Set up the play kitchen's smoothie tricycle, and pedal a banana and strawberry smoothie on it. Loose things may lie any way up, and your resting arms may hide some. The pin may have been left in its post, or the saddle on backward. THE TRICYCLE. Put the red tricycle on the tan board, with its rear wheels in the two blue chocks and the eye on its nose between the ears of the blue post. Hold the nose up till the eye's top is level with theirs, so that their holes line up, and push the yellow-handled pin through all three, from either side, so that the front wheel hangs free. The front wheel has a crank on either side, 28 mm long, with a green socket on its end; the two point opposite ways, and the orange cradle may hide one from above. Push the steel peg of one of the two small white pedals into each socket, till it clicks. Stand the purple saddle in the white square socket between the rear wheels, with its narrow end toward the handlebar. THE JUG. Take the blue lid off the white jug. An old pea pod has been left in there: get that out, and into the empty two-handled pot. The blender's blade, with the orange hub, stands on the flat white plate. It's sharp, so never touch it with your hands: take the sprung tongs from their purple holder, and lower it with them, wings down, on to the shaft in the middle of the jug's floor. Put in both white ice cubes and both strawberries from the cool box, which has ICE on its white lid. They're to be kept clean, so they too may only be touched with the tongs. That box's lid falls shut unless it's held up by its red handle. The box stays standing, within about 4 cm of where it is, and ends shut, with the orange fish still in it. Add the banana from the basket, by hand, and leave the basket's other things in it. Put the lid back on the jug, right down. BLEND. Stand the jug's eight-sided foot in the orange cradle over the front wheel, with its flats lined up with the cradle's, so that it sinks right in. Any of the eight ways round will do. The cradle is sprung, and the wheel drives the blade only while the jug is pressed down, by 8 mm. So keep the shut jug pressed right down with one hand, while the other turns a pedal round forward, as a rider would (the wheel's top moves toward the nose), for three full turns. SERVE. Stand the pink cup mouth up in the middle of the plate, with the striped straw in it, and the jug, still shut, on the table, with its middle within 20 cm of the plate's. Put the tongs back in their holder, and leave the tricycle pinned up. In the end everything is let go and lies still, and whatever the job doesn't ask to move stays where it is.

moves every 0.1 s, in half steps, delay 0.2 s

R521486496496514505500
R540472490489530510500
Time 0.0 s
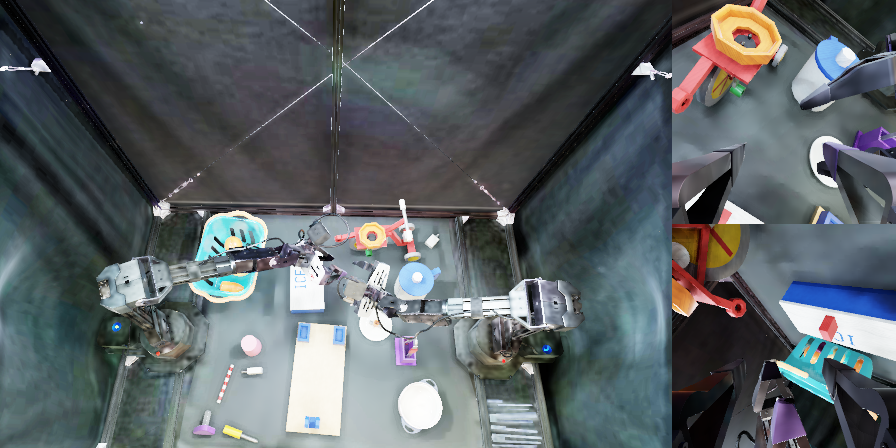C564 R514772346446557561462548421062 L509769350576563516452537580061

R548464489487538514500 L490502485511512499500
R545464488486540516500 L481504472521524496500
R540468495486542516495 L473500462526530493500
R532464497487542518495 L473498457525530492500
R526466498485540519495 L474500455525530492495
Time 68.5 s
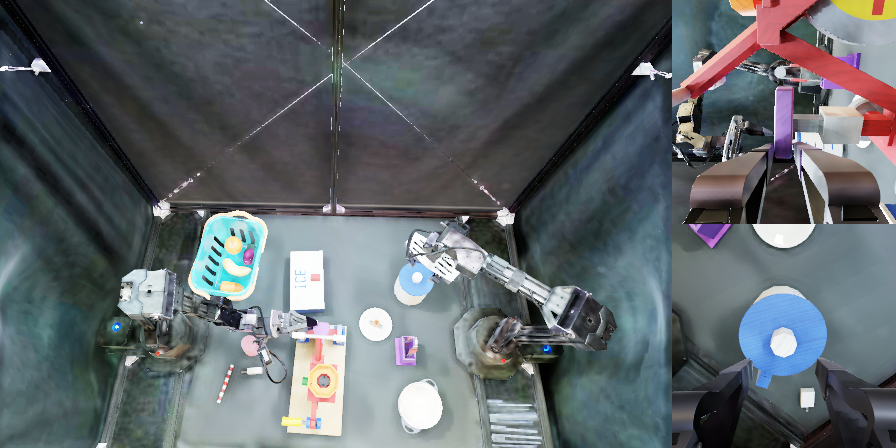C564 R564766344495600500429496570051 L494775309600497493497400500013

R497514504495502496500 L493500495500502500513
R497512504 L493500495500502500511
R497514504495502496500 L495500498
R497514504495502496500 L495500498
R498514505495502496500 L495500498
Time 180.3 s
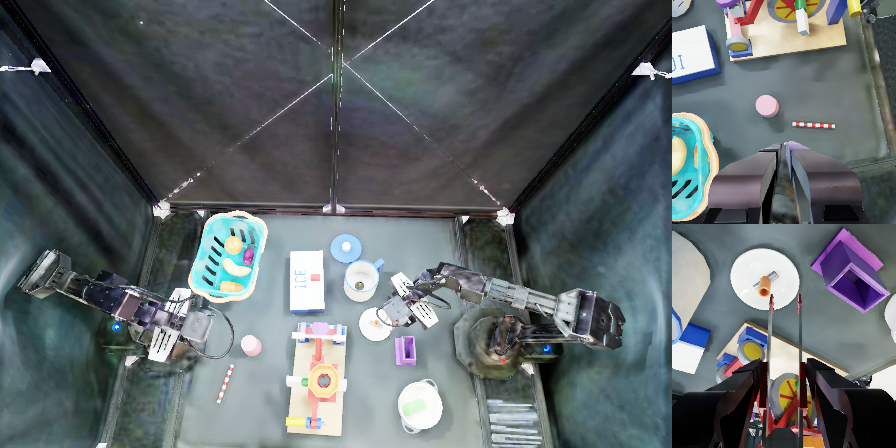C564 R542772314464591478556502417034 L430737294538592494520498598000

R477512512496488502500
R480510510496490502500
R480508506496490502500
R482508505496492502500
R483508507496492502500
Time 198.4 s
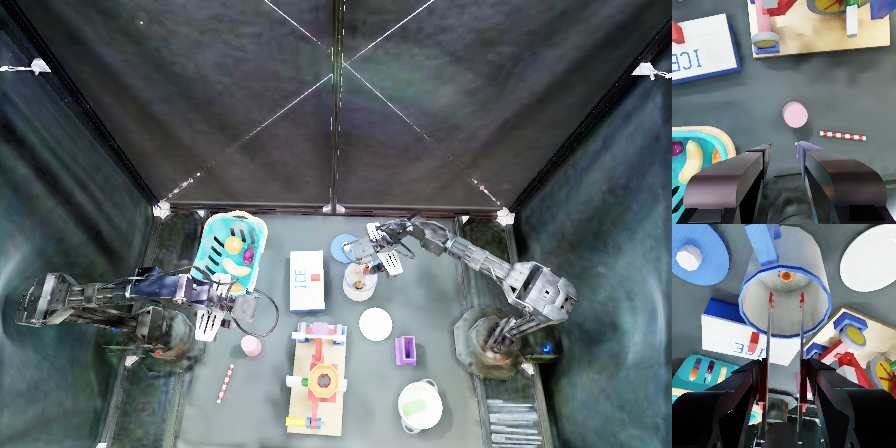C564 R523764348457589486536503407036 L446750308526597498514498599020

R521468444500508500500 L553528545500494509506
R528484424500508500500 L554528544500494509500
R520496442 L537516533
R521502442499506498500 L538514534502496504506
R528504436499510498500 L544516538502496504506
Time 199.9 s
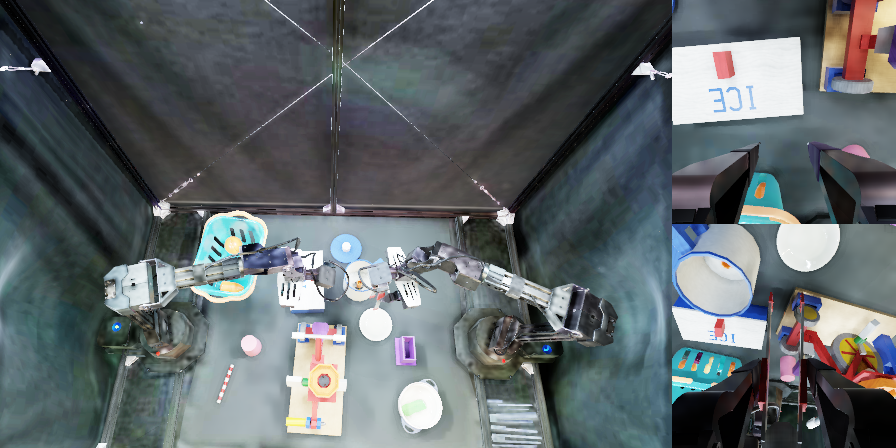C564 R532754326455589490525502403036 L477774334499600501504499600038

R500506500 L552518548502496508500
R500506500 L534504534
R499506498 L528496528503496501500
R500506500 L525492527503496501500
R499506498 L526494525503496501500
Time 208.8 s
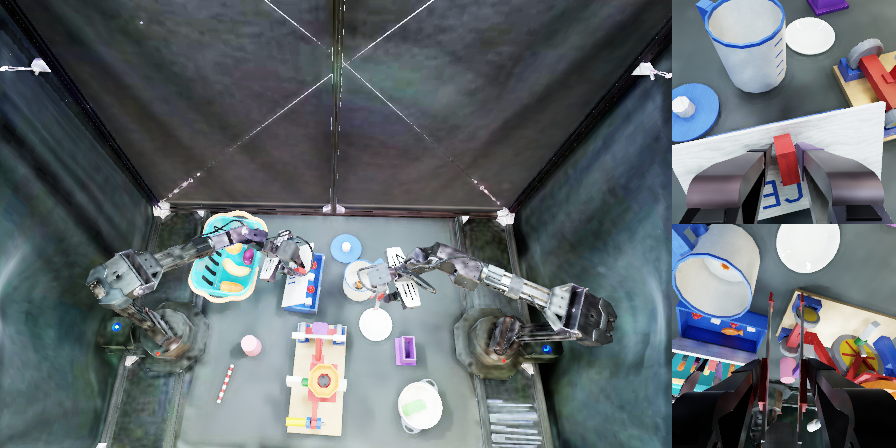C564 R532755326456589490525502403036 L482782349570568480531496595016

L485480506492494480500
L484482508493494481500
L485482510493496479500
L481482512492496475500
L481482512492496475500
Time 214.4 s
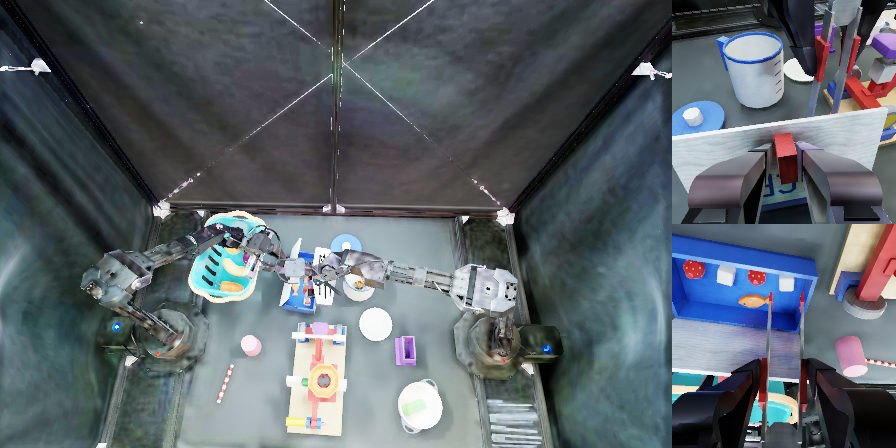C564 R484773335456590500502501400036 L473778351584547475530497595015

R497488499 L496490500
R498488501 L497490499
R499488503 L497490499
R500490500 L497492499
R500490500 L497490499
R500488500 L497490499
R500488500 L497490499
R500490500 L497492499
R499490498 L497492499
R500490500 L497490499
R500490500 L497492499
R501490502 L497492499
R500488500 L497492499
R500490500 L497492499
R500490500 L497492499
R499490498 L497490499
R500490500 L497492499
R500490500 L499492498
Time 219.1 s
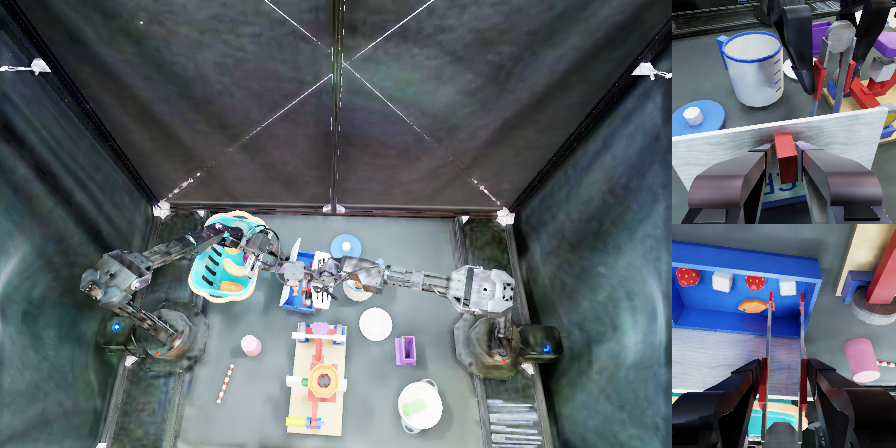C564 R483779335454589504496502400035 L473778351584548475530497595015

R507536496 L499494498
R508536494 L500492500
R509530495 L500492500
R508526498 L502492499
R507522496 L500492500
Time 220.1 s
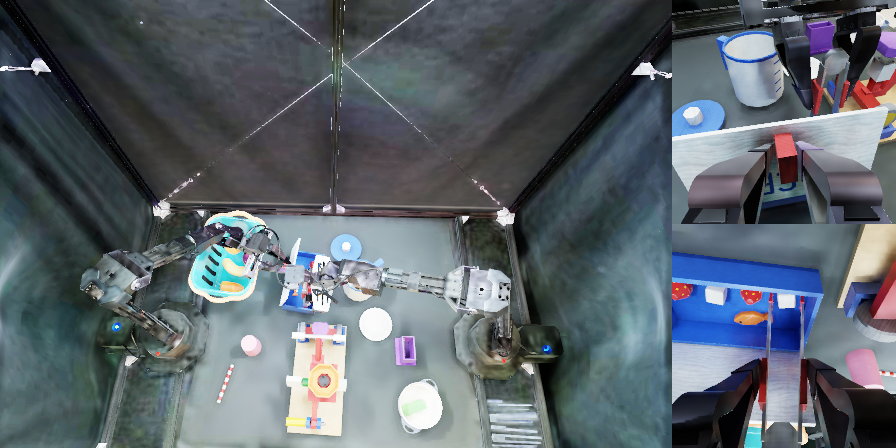C564 R483784335455589503496502400033 L473778351584548475530497595015

R504508503499500498470 L500492500
R503510501501500497470 L500494500
R504510503 L502494499
R503508501 L501494497
R502508499 L504492498
R502508499 L504492498
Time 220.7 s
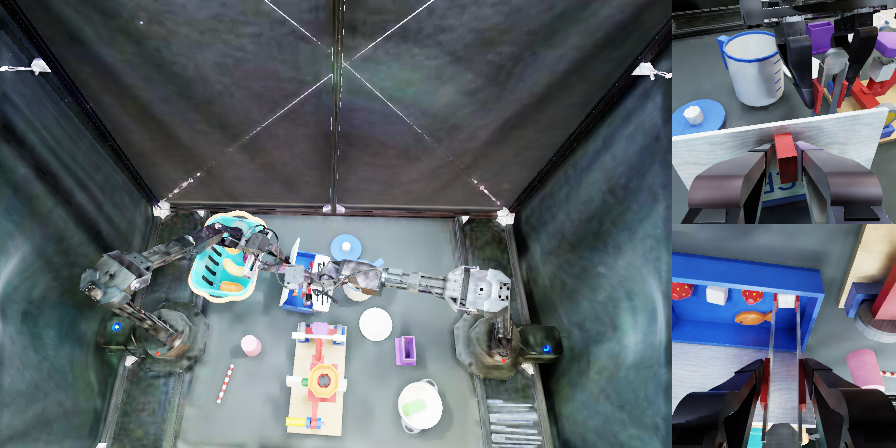C564 R483784335455589504496502400031 L472778351584548475530497595015

R503508501 L504494498
R502508499 L504492498
R503508501 L504494498
R502508499 L504494498
R502508499 L504494498
R502508499 L504494498
R503508501 L504494498
R502508499 L504494498
R502508499 L504494498
R501478497 L502494499
R502450499 L499492498502500499500
R506426499 L500494500
R512408505 L500494500
R512416505501498502490 L502494499
R524422512 L502496499
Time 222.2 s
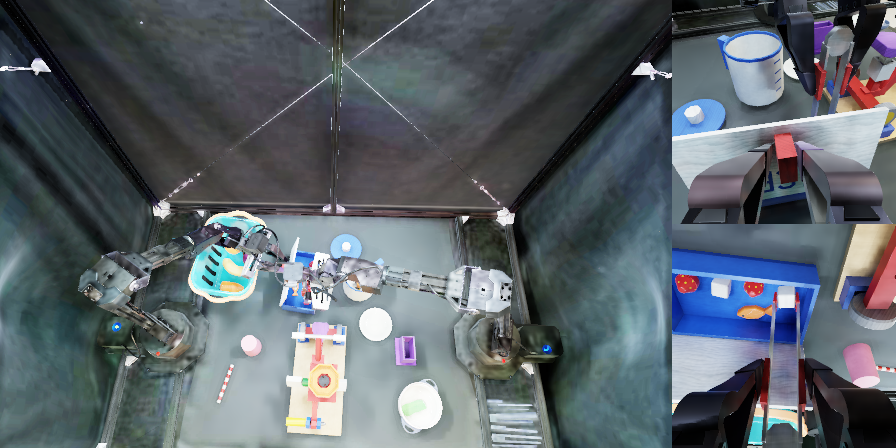C564 R484778335457590503496502400031 L472778351584548475530497595015

R539422518501496502490 L502494499
R548418527 L504494498
R534440523 L504496498
R543450523500498504490 L502496499
R555454523500496504490 L502496499
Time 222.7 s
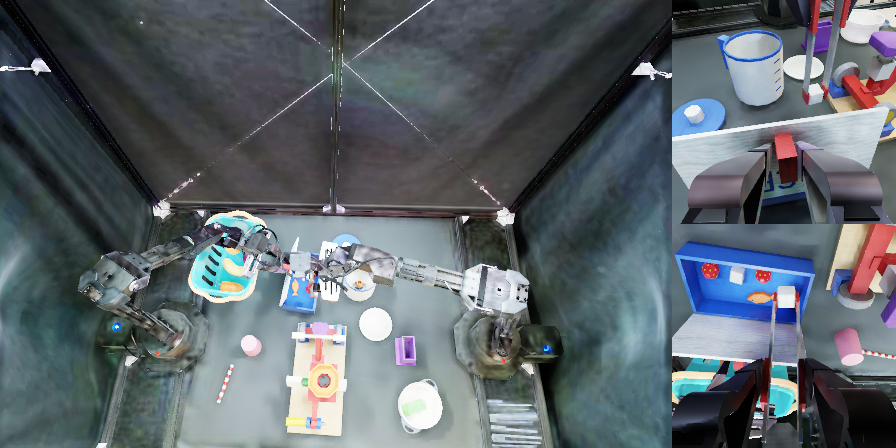C564 R489763336457590502498502400031 L472778351584548475530497595015

R570452527499494503490 L503496501
R553472524 L504496498
R558482524 L504494498
R569486520499496498490 L504494498
R576482524499494498490 L504494498
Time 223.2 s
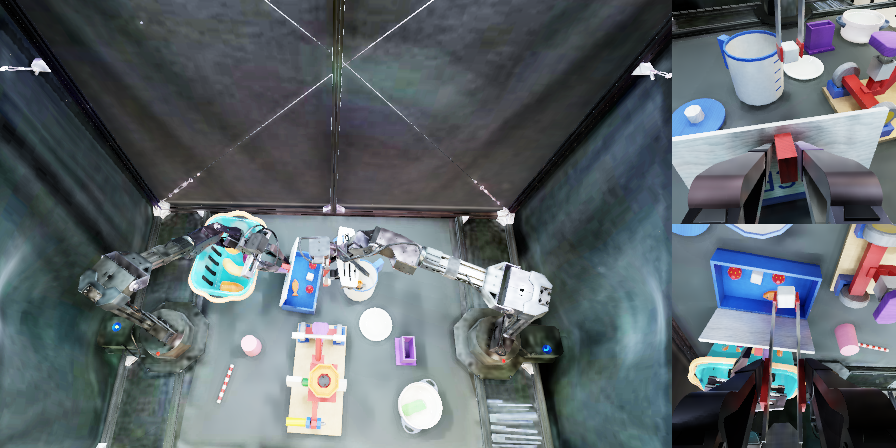C564 R499752341454589501502502400031 L472778351584548475530497595015

R560490525 L503494501
R548510518 L504494498
R542526512496498497490 L504494498
R537528510 L504494498
R532526513499498498490 L503494501
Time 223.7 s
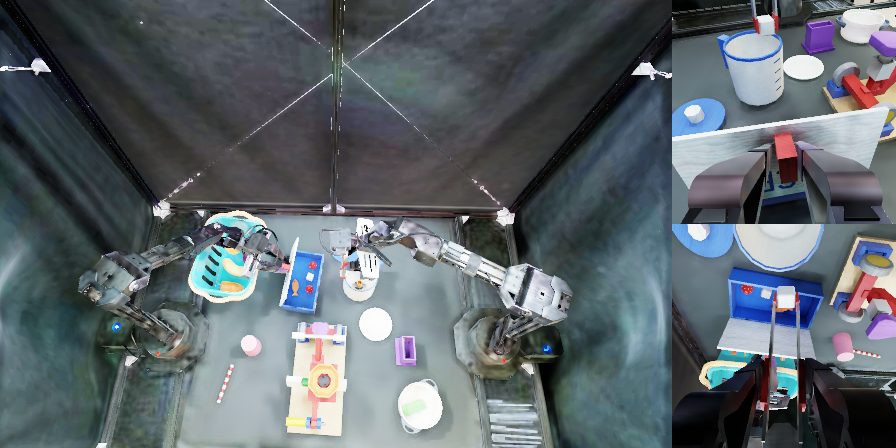C564 R511749345454589500505503400031 L472778351584548475530497595015

R528524510 L504492500
R523522510 L503494501
R521520510 L503494501
R521520510 L503494501
R520518508497500499490 L504494498
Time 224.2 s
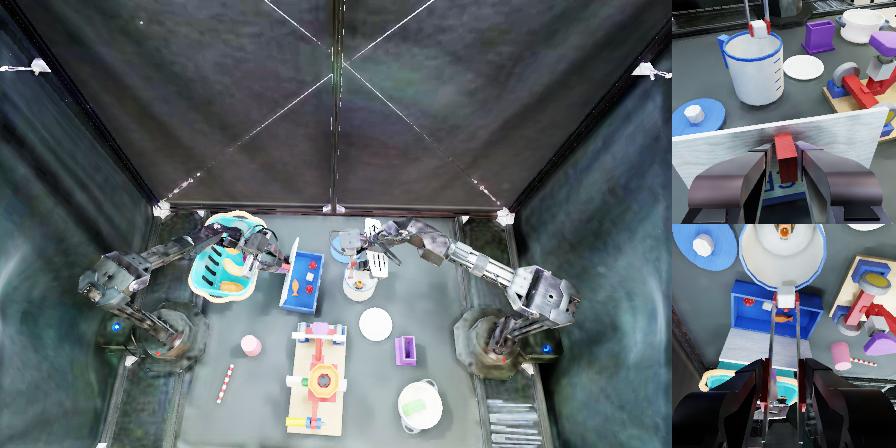C564 R516752346454589500507503400031 L472778351584548475530497595015

R520518508 L503494501
R514516506 L502496499
R509512504 L503494501
R505512502 L503494501
R505512502 L504496498
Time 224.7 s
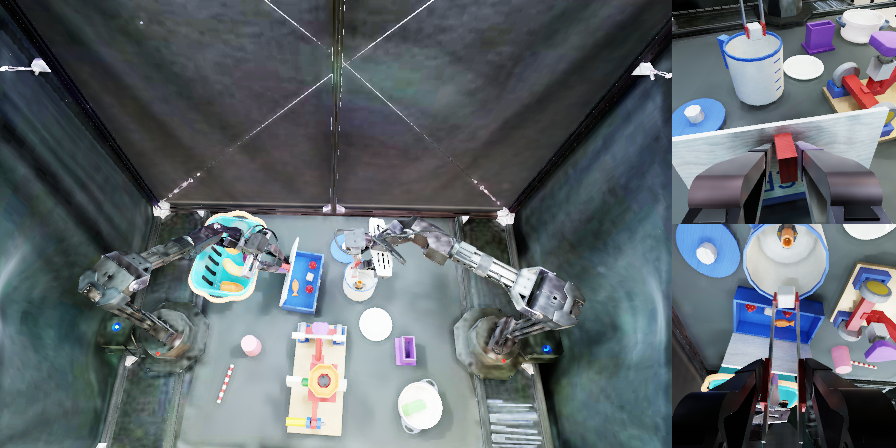C564 R518754347453588499507503400031 L472778351584548475530497595015

R505512502 L504496498
R505512502 L503494501
R505510502 L503494501
R505508502 L503494501
R504508503 L502494499
R504506503 L502496499
R503504501 L503494501
R504506503 L503494501
R504506503 L503494501
R505508502 L504494498
R505506502 L504496498
R505506502 L503494501
R503506501 L503494501
R505516502 L503494501
R506526503496500497490 L503496501
R500546500 L503494501
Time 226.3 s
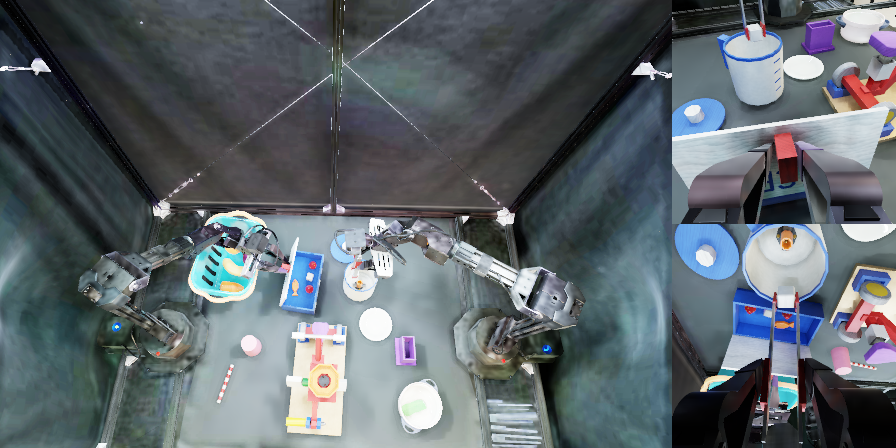C564 R519755347454589499507503400031 L471778351584548475530497595015

R494568497496498497490 L503496501
R489582497 L503496501
R488588495 L503496501
R489588492 L503494501
R489584492 L502496499
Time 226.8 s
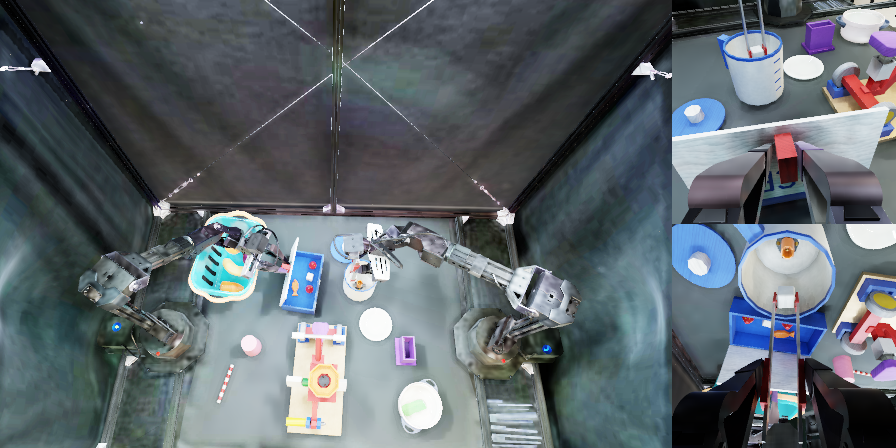C564 R518764348453588499507502400031 L472778351584548475530497595015

R495560494 L502494504
R496556493 L503496501
R496554493 L503494501
R496556493 L503496501
R498544492 L503496501
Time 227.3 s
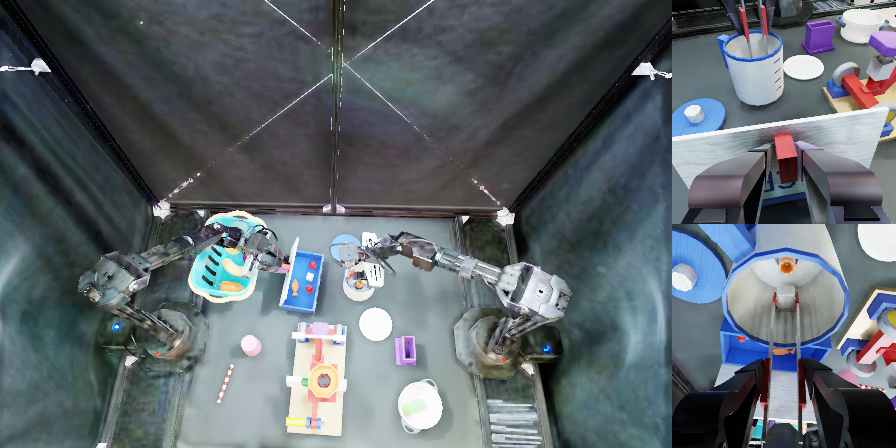C564 R515777348453588498508502400031 L471778351584548475530497595015

R499528494 L503496501
R502520495 L503494501
R503510496 L503496501
R502504499499500498490 L503496501
R502504499499500498514 L503494501
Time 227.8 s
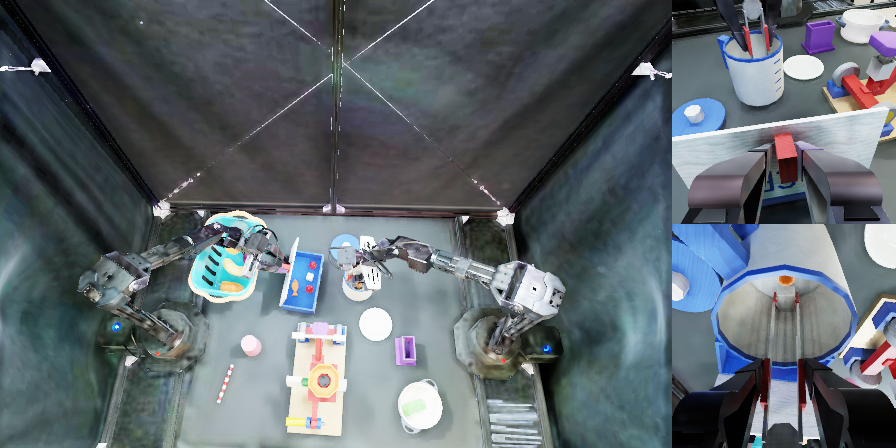C564 R515781347453588498508502400031 L471778351584548475530497595015

L503496501
L503496501
R502504499499500498490 L503496501
R502504499500500500490 L503496501
R502504499500500500493 L503494501
L503496501
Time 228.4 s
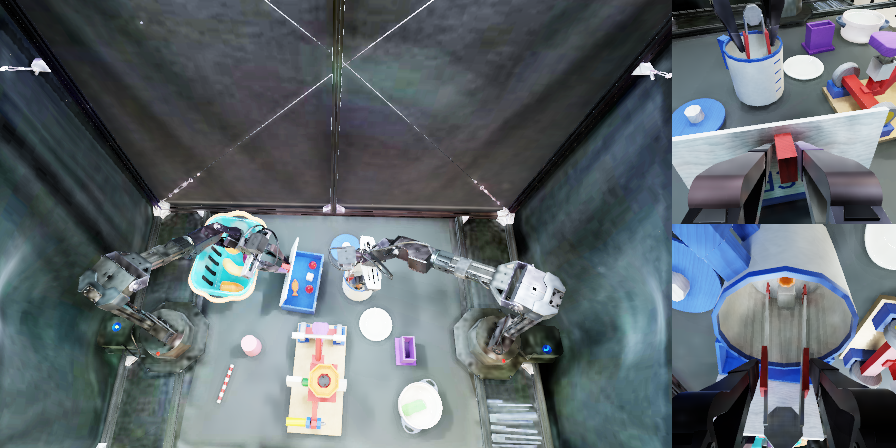C564 R515781348454589498508502400038 L471778351584548475530497595015

R503504496 L503496501
R503504496 L503496501
R502508499 L503496501
R502514499 L503496501
R503520496 L503496501
R504524495 L503494501
R504530495 L503496501
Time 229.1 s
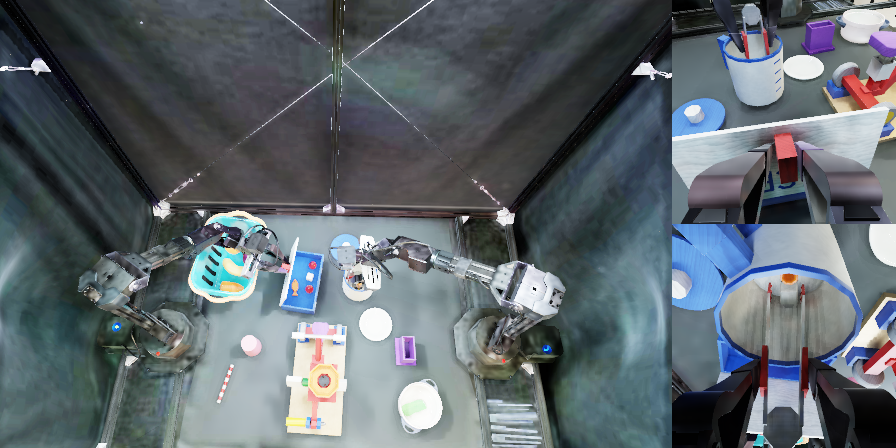C564 R514781348452588499507503400036 L471778351584548475530497595015

R507534496 L503494501
R506530495 L503496501
R509530495497500495500 L503496501
R512530494496500493500 L502496504
R513528495496500493500 L503494501
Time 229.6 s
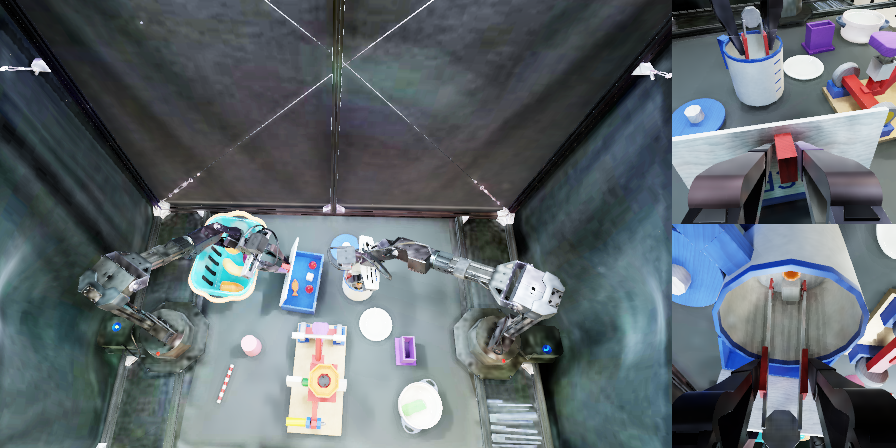C564 R513782348450587500506504400036 L471778351584548475530497595015

R512528494498498492500 L503496501
R512528494498498492500 L502494504
R513528495496498493500 L503496501
R512528494496498493500 L502496499
R513528495496498493500 L503496501
R513528495496500493500 L503494501
R513528495496500493500 L503494501
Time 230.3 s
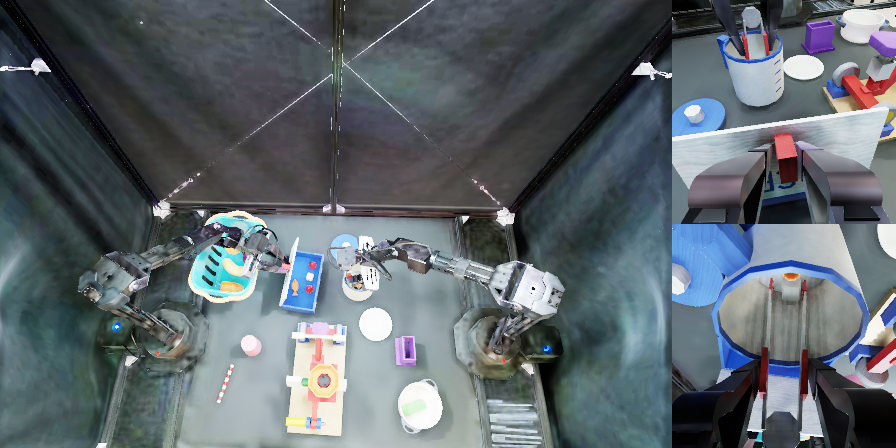C564 R513782348450587500507504400036 L471778351584548475530497595015

R515528494495500491500 L503494501
R513528495495500491500 L503496501
R515484499498500496500 L503496501
R516438501500500500500 L503496501
R515400503 L503496501
R514376509
R503376505 L503496501
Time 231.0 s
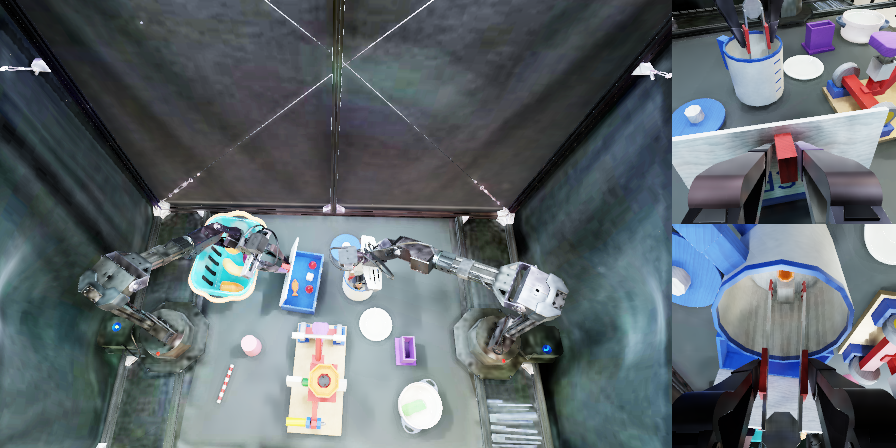C564 R515777347452587499507503400036 L471778351584548475530497595015

R495382503 L503496501
R464428501 L503496501
R439474496500496500500 L503496501
R420506490
R439510491
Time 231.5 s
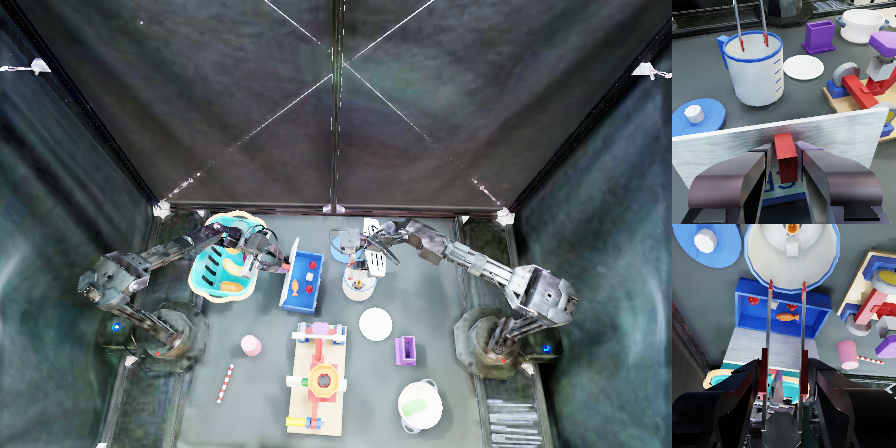C564 R512755348450587500506504400036 L471778351584548476530497595015

R441518490 L503496501
R434526494499498498500
R427532493
R442524492500496500500
R454524494
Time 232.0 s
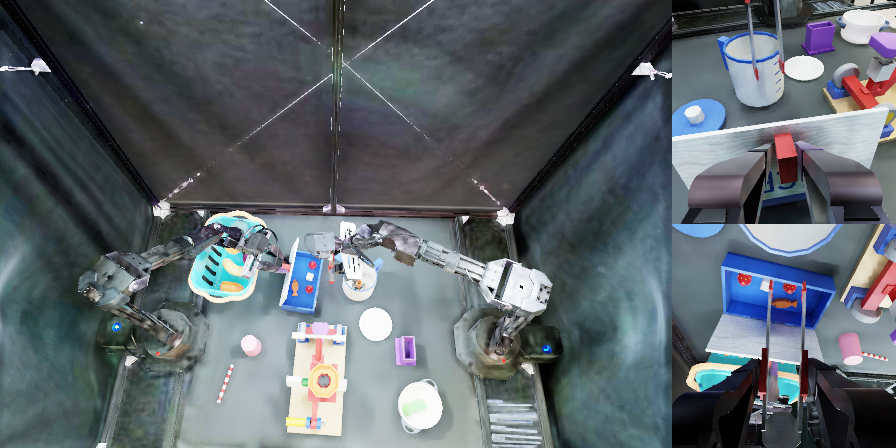C564 R498759346452588499508503400036 L472778351584548476529497596015

R461524498
R464524496
R470520495498498501500
R474514498
R478512498
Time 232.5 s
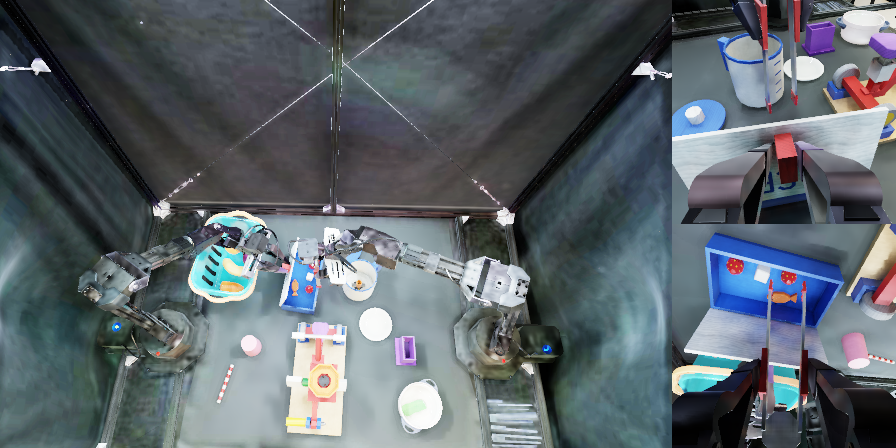C564 R490766345452588498510503401036 L472778351584548476529497596015

R480508497
R481508494
R482508496
R482508496
R487504500
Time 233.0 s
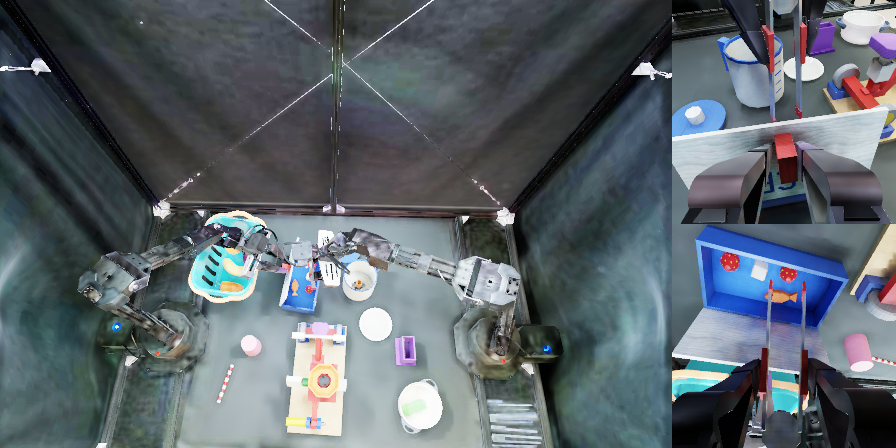C564 R486769345452588497511502401036 L472778351584548476529497596015

R492498497
R495496498
R495496498
R496496500
R495496498
R496494497
R496496500
R496494497
R496496497
R496496497
R497496499
R496496497
R496494497
R497496499
R493506495499498503500
R492516493
R495512494
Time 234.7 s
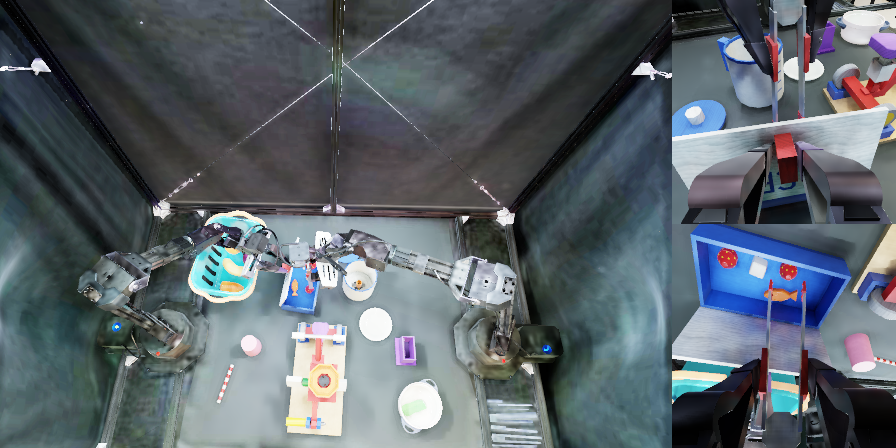C564 R485770345452588497510502401036 L472778351584548476529497596015

R502510495
R502524495
R502546495
R503542496
R502540495
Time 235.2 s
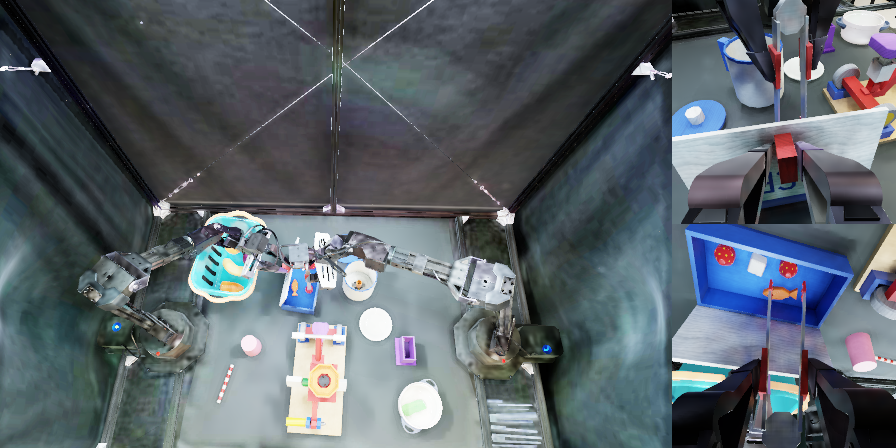C564 R484773345451587497511502401036 L472778351584548476529497596015

R502540495
R502540495
R502534495
R501532493
R501530493
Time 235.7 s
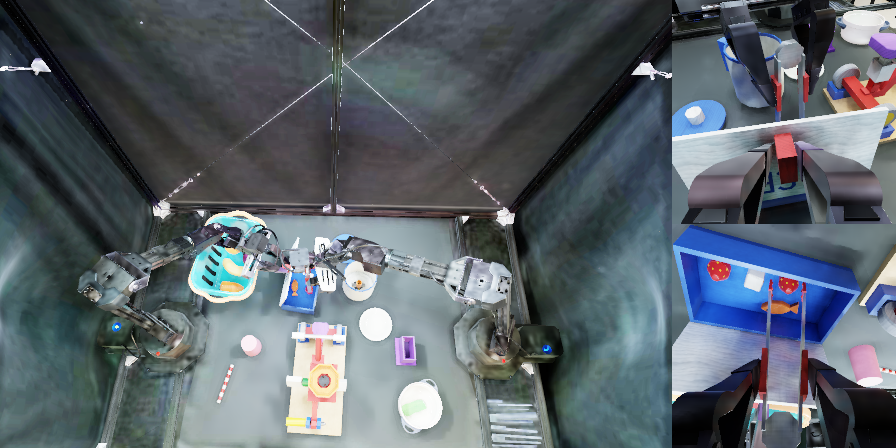C564 R484780345451587497511502401036 L472778351584548476529497596015

R503526494
R504524495
R502520495
R503518494
R504516495
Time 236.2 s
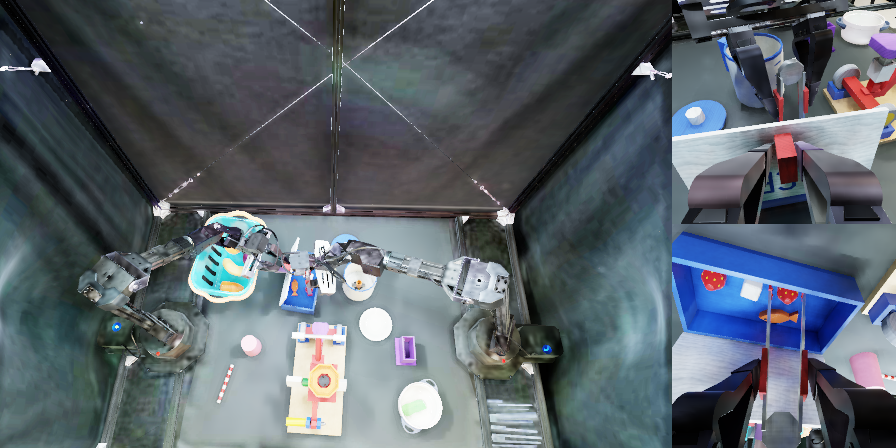C564 R483784345450587497511502401036 L472777351584548476529497596015

R504514500
R505508502
R505510502501500497465
R505510502501500497465
R505510502501500497469
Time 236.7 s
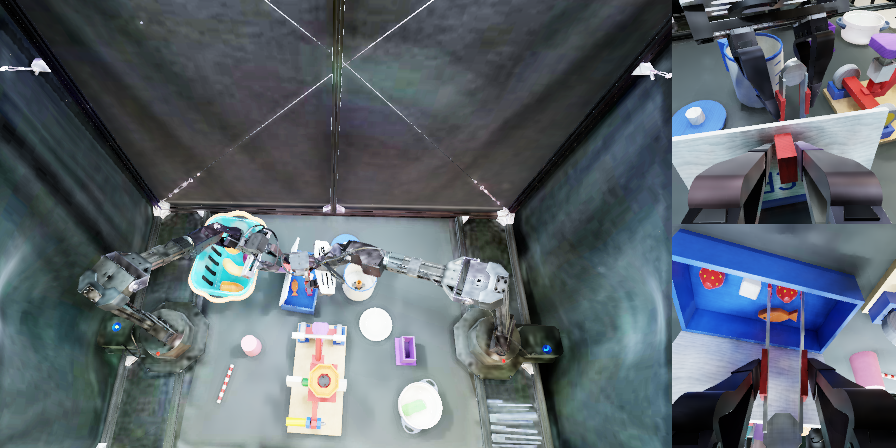C564 R483784345450586497511502401034 L472777351584548476529497596015

R504510503501500497469
R504510500499500498469
R504508500
R505510502
R505510502
R505512502
R505510502
R507510501
R505512502
R504510500
R506510503
R505510502
R505508502
R507510501
R507512501
R505512502
R505480502
R505446502
R510414502501494497490
R513386504501490502490
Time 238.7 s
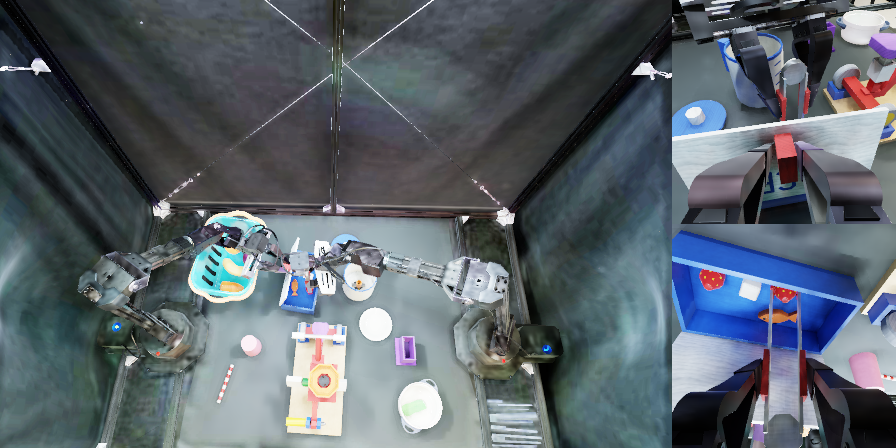C564 R484783344451587496511502401032 L472777351584548476529497596015

R529378503503478505490
R548384509501468506490
R558402508500460504490
R560418507498460505490
R557434502498458505490
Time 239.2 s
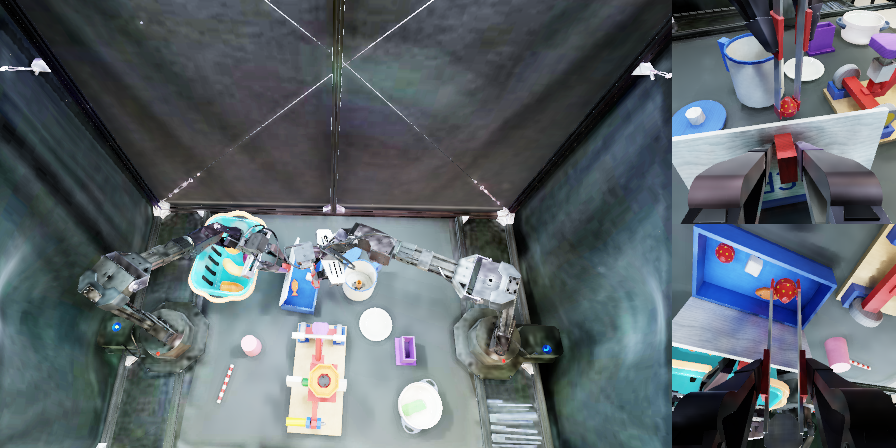C564 R489765344454588488528502404032 L472777351584548476529497596015

R558444499498458505490
R560450498498458505490
R561456500497458504490
R559460501497458504490
R560464498497456504490
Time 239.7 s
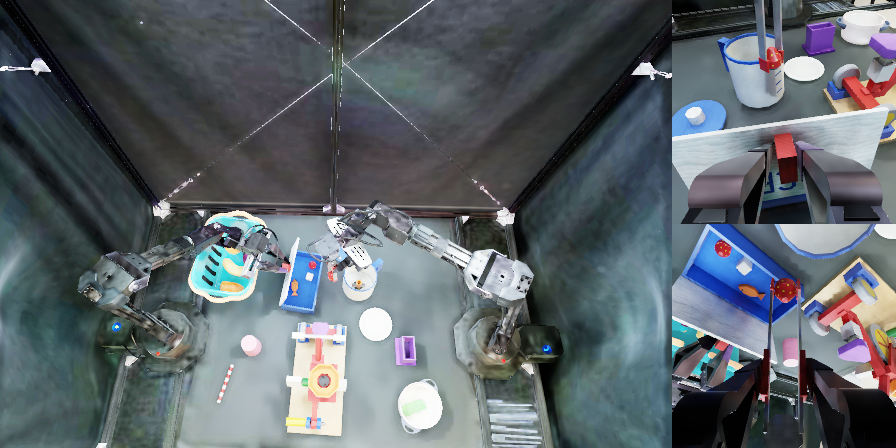C564 R502755344459587473558501418032 L472777351584548476529497596015

R560476498497456504490
R555482498497460504490
R540486499497474504490
R531498500499480503490
R523504497499484503490
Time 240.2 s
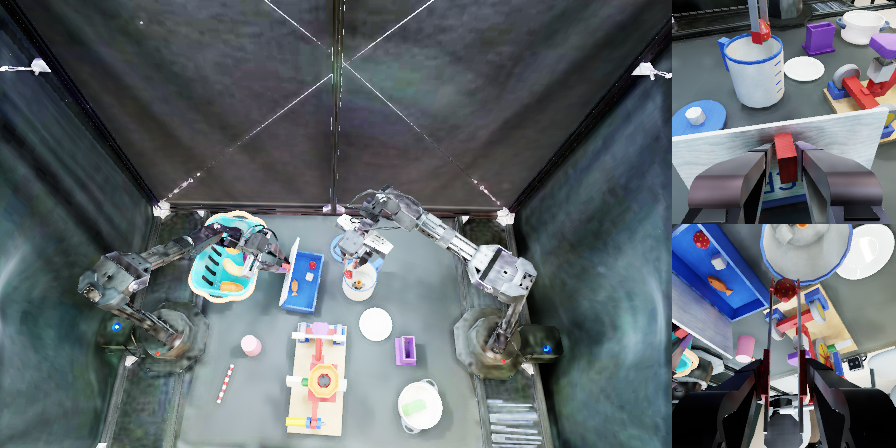C564 R514751344470586460581501441032 L472777351584548476529497596015

R523510497498486501490
R521512498498488501490
R520512499498490501490
R520510499497492499490
R521510496497492499490
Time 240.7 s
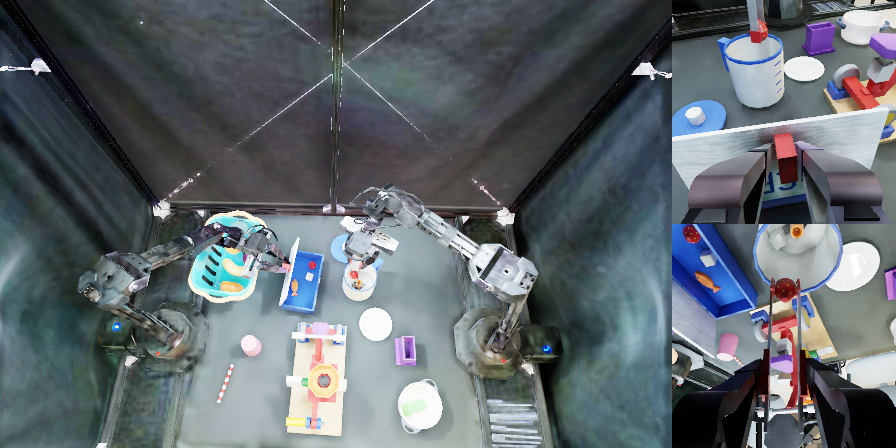C564 R517753344473586457587503451032 L472777351584548476529497596015

R521510498497490499490
R518506500497494499490
R512502501
R508500498
R508500498
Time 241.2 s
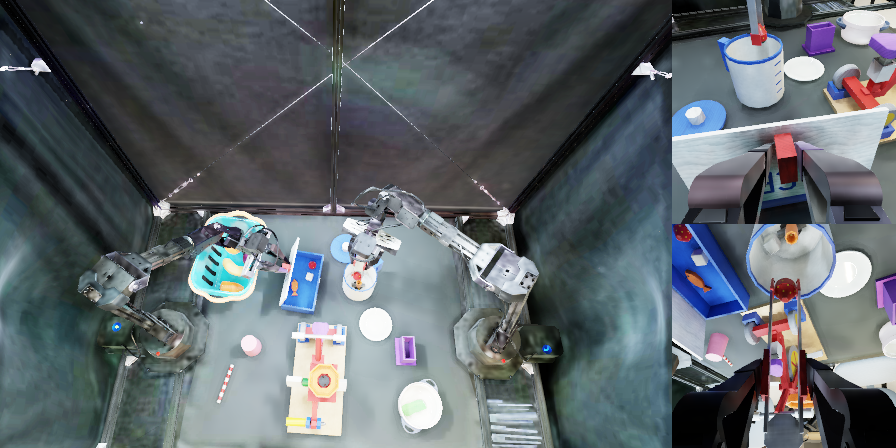C564 R520755344475586455590503456032 L472777351584548476529497596015

R506500499
R506500499
R508500498
R508502498
R508500498
R508500498
R508502498
R505500497
R502496499
R502496499
R503496501
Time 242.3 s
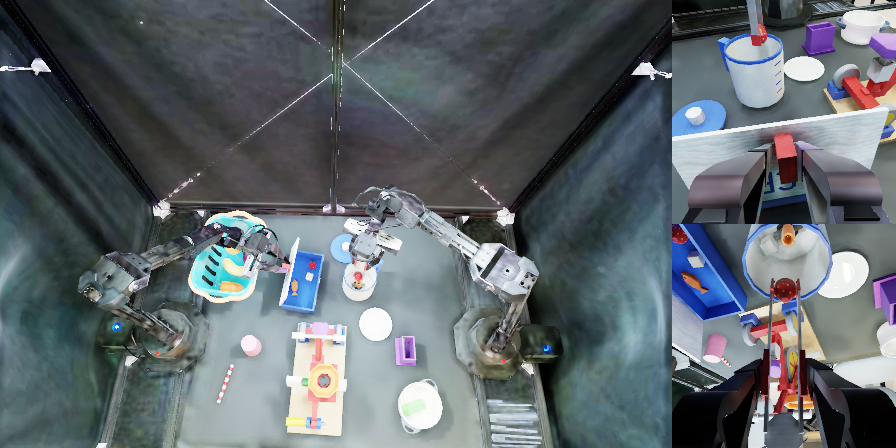C564 R520756344476586454590502456032 L472777351584548476529497596015

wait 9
R496508500496500502490
R493518499494500501490
R492542493
R490568489497500499490
R490580485
